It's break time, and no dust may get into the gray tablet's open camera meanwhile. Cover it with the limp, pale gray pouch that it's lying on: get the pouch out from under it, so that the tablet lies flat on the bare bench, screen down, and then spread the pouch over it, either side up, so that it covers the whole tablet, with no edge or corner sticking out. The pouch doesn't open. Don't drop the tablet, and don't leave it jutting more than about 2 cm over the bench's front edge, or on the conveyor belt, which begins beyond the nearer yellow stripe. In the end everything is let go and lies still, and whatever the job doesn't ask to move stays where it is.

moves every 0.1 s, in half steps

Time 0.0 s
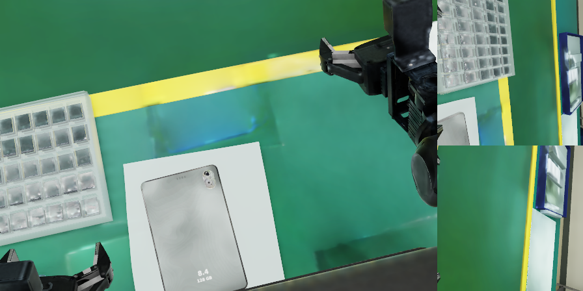C576 R551689342474556578594496534106e588657220 L449693263493559580600500509106e463630141

R497504489498500500500 L504502501498504501500
R491508479494502499500 L508504500498508501500
R480516456488504497489 L517504504495514503495e437500505
R472520439486504498489e509496480 L526506505493520504495e421502509
R474516448488502499491e522494485 L521502505495518505500
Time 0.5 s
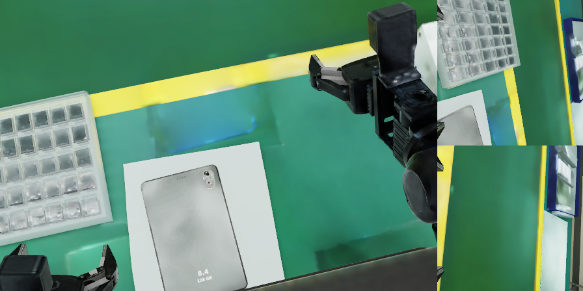C576 R547692334477563575595498531097e587657217 L452694263499563578600503499102e454630142

R482518448489500495485 L523504506493518502494
R476518442486504497488 L525506506491520502495
R466524429484504498491 L527504509493522504500
R476514455490502499500e505498487 L519502507495516503500e463506517
R479516453488502499488e511496490 L519502507495516503495e464508520
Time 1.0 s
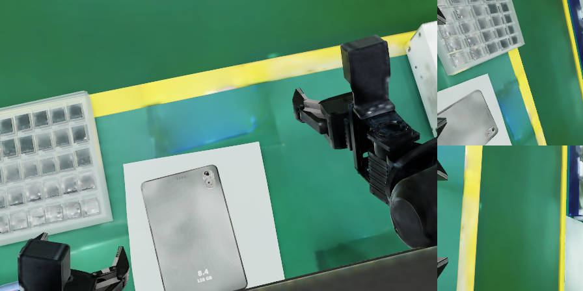C576 R542696320481571568596499528083e586656212 L458697264510568572598504483097e445632146

R483520446486504497488 L521506505493520504495
R468522432484504498492 L527506507493522504500
R477516453488502499500 L519502507495514503500
R476514455490502499488e503498488 L519502507495514503495
R478518443486504497488e502496486 L524506504493520504495
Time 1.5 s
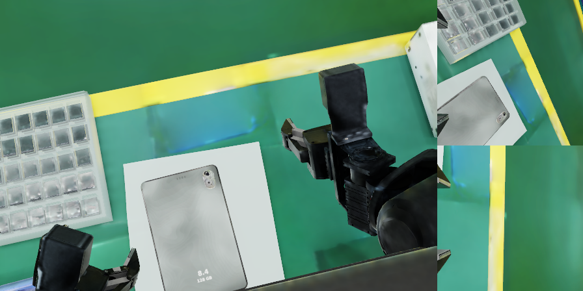C576 R537701307486579560597499524067e583656208 L463699264518574565594506468090e437635152

R474524431484502496491 L527506507493524504500
R478514455490502499500 L519502507495516503500
R477516453488504499488 L517502506495514503495
R478520443486504498488e488496482 L524506504493520504495
R466522429484504500492e493494480 L527506509493522504500
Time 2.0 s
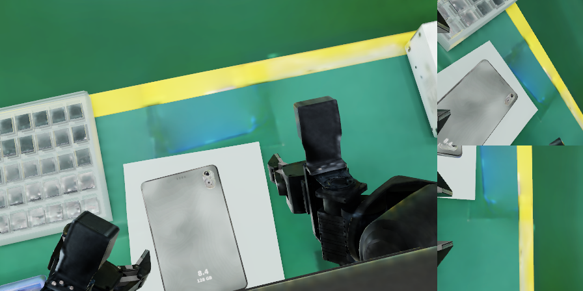C576 R531704295488585552598500521052e579655203 L468700264525578557588506454084e430637159

R485518455488502497500 L516502508495514503500
R480522456488502499492 L519506507493516504495
R480528449486504497492 L526510503491522504495
R475532444486502498495 L525506508493522504500
R485518469492500500500 L511504505497512503500
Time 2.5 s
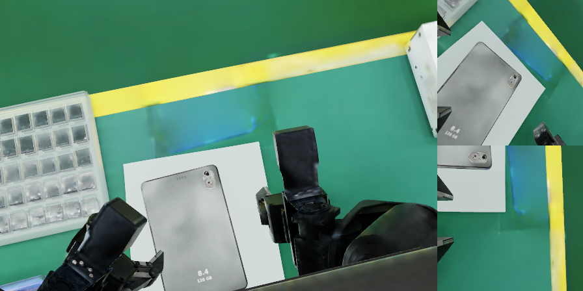C576 R527711282492590542598500518043e578654200 L474702265531583546579504439079e424640171

R491518477494500499500 L515504506495514503495
R493522480494500499500e522502510 L520510501491520504495
R489524477494500499500e528502513 L520506509495520505500
R498520485497498497500 L515504508497514503500
R496512491 L514506503495512503500
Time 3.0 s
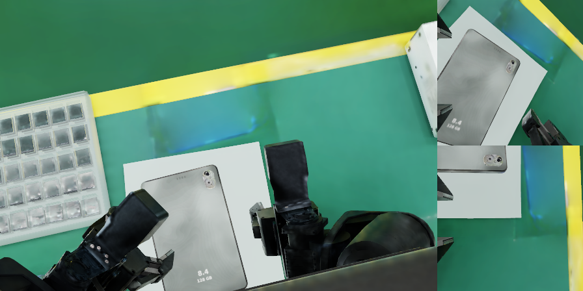C576 R525715278493592538598500518043e581654201 L479704266535586537570502428074e420642181

R497510495498500500500 L512506503493512504500
R497508495e528504521 L511504505495512503500
R497508497e536504528 L511504507497512503500
R504508501 L507504504497508503500
L508502502498508501495
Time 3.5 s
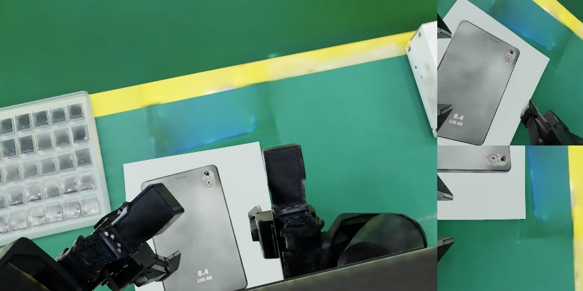C576 R525717277494592537598500518043e586654204 L482705266536588530563501422074e419643188

Re523502522 L510504502498510501495
Re523502522 L503504503498506501500
R503502503
hold
hold
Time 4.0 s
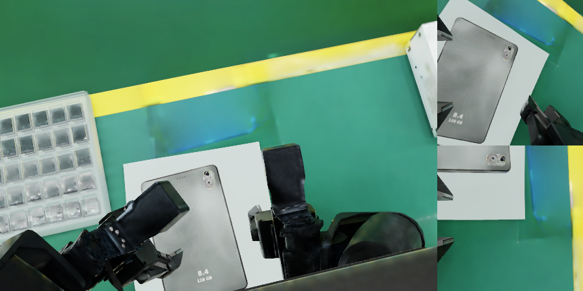C576 R525717277493592538598499518043e588654206 L482705267537589528560500420070e418643191

hold
hold
hold
hold
hold
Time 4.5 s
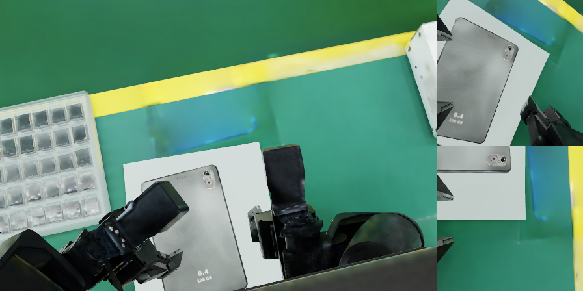C576 R525717277493592538598500518043e589654207 L482706267537589527560500420070e418643191

hold
R499504498498500501500
R495508495
R495512495
R493512494e521502524
R495510495498500500500e526502529
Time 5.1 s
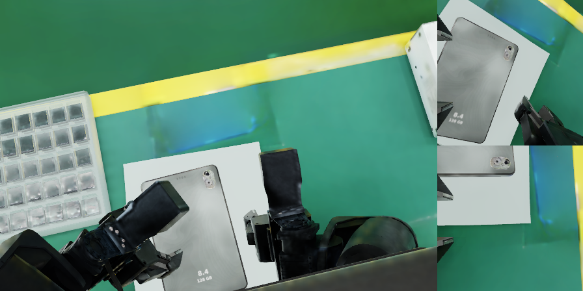C576 R523719275493593536598501518043e590654208 L482706266537589527560500420070e418643191

R502510500
R500508502
R498510500
R500512500e518500519
R500510502e521500524
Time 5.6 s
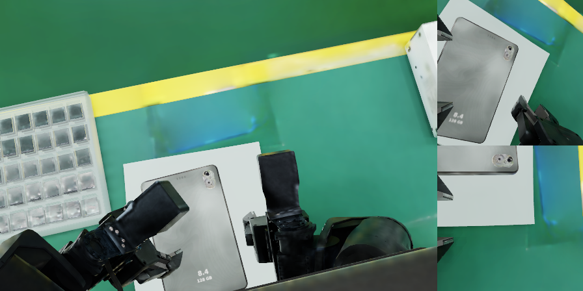C576 R523722275493593536598501518043e593654212 L482706266537589527560500420070e418643191

R503510503
R500510502
R500510500
R500510500
R500510500e511498515
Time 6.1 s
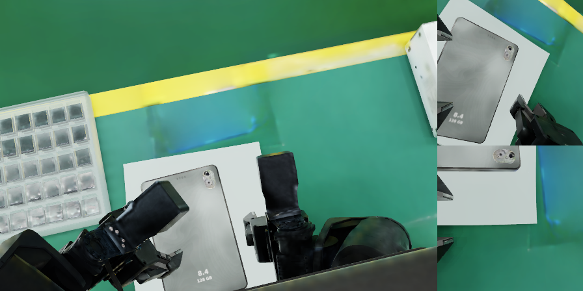C576 R523724275493593536598501518043e594654214 L482706266537589527560500420070e418643191

R500510500e514498518
R501510502
R500500500
hold
hold
hold
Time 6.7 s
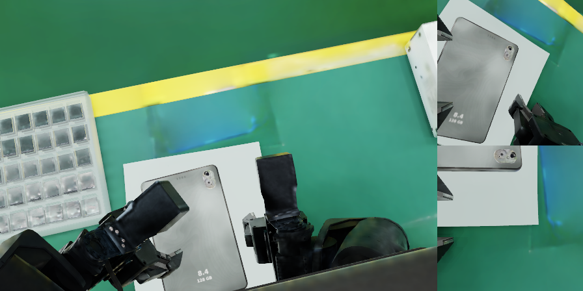C576 R523725275493593536598500518043e596654216 L482706266537589527560500420070e418643191

R500500500500500500460
R500500500500500500460
R506502501500500498468
R504502499500500500482
R499502496500500502492
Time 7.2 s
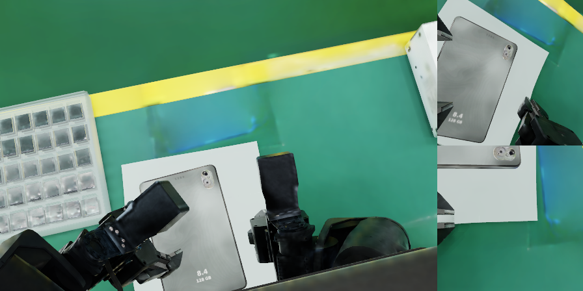C576 R523724275493593536598500518009e596654216 L482706266537589527560500420070e418643191

R499500496500500502492
R499500496498500500492
R499500496
hold
hold
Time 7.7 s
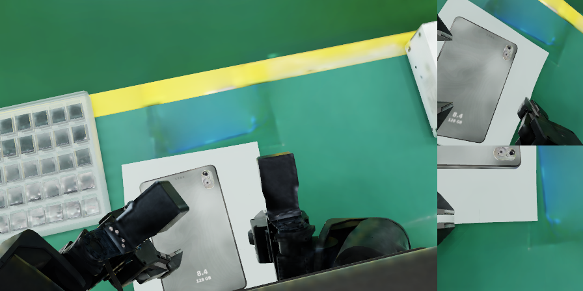C576 R523724275494593536598500518009e597654215 L482706266537589527560500420070e418643191

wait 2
R499498498
R502496499498500508492 L502500500
R506496501498500516492
R517496504498500524492 L519506505499506504500
R523498506497500528492 L537514507499512506500
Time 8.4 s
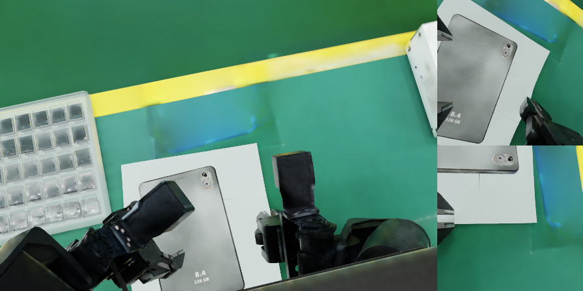C576 R523723274479592533597516519009e602652214 L484707267535590526558500419070e419644194

R529500507495502526492 L558518515497518505500
R531504508496502522492 L563524518496520509500
R529504507497502518492 L563520520498518510500
R529504507497502518492 L563520518498520510500
R529504509499502520492 L565522519496520509500
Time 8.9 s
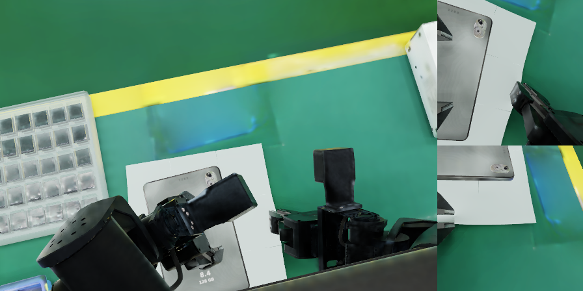C576 R526723275457585529590540517009e613647213 L500713270532594516544500410070e428648212

R531506510498502516492 L563522520496520509500
R532508510498502516492 L559522521498518508500
R528506511498502516492 L553520518498516508500
R529506509499502512492 L546516514498512508500
R524506510 L530510512500508506500
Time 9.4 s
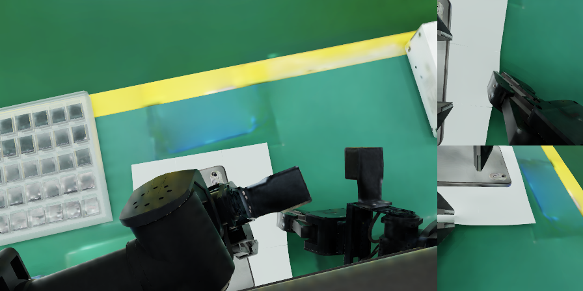C576 R529722275443578527582555516009e618643213 L513718273527596509532500405070e439649227

R522508510501502502492 L523510508501504504500
R516506508 L521510507499504504500
R516506508500502500492 L523510506
R516506510 L519508507500502502500
R516506510502500500492 L516506504
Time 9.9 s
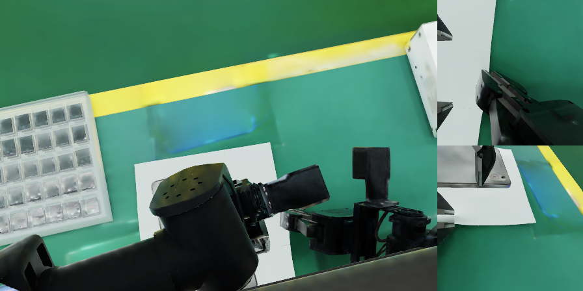C576 R530723275439575526579559515009e619642213 L517721274525597507529499404070e445649231

R516506510 L514504503501502502500
R516506508 L514504503
R515506508 L513504505500502502500
R514506510 L513504505
R514506510 L509502504
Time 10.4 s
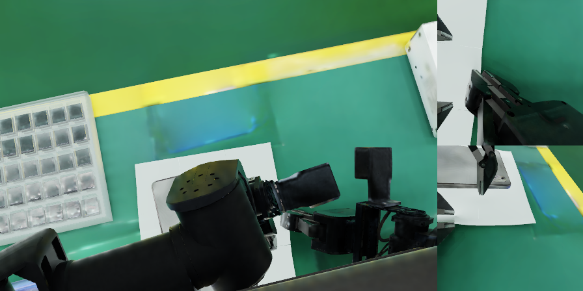C576 R530723275439575526579560515009e620642213 L520722275523597506528500404070e448649232

R514506510 L506500501
R513506507
R513504507
R511504507
R511504507
R509504506
R509504506
